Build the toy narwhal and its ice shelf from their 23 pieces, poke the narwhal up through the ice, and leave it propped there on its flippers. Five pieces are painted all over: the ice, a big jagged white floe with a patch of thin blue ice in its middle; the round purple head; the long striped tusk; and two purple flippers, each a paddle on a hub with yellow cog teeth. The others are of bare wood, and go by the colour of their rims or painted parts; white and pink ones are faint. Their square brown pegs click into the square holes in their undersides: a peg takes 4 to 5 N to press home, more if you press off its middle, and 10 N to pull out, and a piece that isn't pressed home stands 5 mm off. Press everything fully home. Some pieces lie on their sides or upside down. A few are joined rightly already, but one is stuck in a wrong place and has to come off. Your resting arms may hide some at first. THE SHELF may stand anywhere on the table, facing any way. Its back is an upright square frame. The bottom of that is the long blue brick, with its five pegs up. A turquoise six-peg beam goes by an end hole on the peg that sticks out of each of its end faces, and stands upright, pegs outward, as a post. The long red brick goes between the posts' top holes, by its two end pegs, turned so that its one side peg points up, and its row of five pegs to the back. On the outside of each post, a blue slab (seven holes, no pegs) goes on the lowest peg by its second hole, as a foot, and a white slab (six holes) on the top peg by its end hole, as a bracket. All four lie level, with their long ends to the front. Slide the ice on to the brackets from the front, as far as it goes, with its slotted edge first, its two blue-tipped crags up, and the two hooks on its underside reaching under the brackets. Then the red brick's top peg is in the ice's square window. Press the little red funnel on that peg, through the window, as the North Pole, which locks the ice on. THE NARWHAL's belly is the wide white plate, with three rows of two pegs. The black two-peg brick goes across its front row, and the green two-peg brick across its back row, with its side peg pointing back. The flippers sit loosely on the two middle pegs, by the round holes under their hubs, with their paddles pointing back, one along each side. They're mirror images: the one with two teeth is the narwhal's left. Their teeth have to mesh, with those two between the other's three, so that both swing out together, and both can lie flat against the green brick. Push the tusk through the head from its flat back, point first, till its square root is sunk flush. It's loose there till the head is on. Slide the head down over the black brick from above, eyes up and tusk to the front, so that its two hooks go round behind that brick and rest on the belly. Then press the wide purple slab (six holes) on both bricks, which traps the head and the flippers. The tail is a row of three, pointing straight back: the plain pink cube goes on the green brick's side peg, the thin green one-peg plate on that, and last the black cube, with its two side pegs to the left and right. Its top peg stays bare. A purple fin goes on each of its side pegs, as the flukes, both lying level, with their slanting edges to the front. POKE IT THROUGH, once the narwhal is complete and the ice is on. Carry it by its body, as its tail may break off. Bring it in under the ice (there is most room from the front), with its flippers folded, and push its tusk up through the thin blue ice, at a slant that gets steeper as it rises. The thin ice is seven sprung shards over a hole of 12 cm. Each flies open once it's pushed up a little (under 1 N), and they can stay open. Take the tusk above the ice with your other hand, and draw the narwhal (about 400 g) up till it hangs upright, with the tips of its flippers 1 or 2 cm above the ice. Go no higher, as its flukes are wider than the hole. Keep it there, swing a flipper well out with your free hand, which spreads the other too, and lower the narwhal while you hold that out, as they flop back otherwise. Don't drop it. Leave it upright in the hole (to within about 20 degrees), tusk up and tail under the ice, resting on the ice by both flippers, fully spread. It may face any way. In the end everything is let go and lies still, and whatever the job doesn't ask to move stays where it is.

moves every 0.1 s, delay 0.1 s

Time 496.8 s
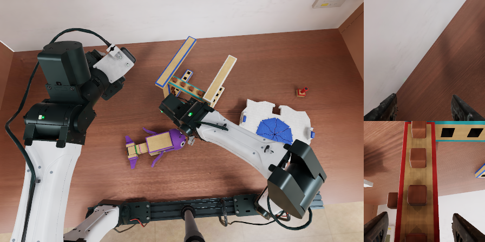C571 R522666323532573560413498549056 L454611329502553585563565458045

R502502500502500497500 L500497500
R502502499501500497500 L500497500
R502502499501500497500 L499497500
R501502499501500497500 L499496500
R501502499501499497500 L499496500
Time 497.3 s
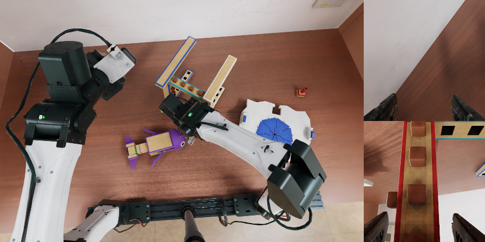C571 R523666323532573560413498549056 L455611329502553585563565457045

R501502499501499497500 L499496500
R502502499501499497500 L499496500
R502502499501499497500 L499496500
R501502499501499497500 L499496500
R501502500501499497500 L499496501
R501501500501499497500 L499496500
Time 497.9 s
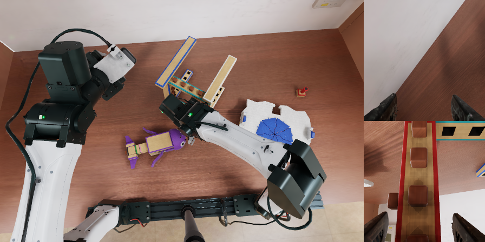C571 R523667323532573560413498549056 L455611329502553585563565458045

R501501500501499497500 L499498500
R501501500501499497500
hold
hold
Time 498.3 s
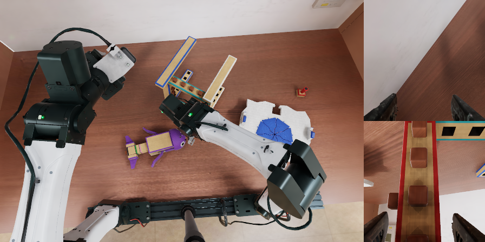C571 R523666323533573560413498549056 L455611329502553585563565458045

R501502500501500498460
R501502499500500498460
R501502499500500498464
R500502499500500499470
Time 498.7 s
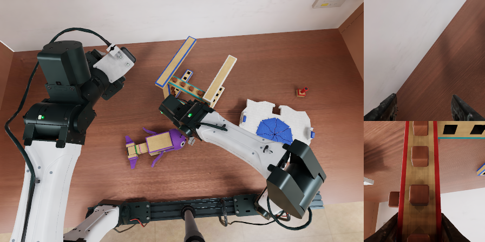C571 R523666323533572561413499549031 L455611329502553585563565458045

R500502500500500499469
R500502499500500499469
R500502499
R500502499
R500502499
R500502500
R500502500
R500502500
R500502500
R500502500
R500502500
R501502500
